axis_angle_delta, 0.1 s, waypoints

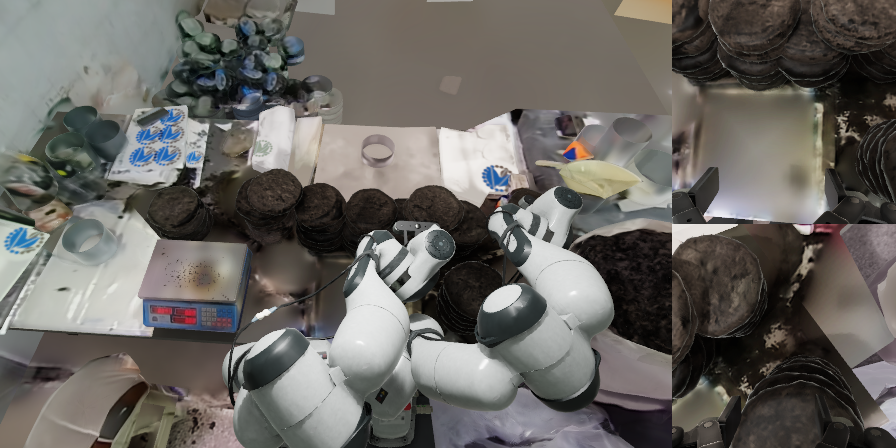R 390 -533 345, 16 1 -99, -65 -75 -12, 64. L 321 -197 377, 35 4 -94, -4 -100 -5, 90. Camera -189 16 1408, 53 -1 -85, -1 -100 0

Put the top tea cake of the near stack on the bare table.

right position: -4.2 -0.5 -1.2; rotation: 0.90 -0.14 0.42 13.9; gripper: 6.5
left position: 0.8 -7.6 -2.9; rotation: -0.32 0.80 -0.50 13.1
